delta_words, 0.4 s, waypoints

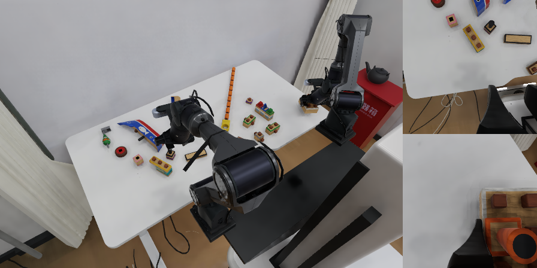R 540 886 942, -5 89 45, 100 2 8, 63. L -81 635 493, -20 94 26, 90 7 42, 37. Camera 932, 0 77 64, 100 0 0

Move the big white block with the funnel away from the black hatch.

R right 4 down 14 away 13 tipaway 3 cw 1 tipright 1 close 41 L close 1
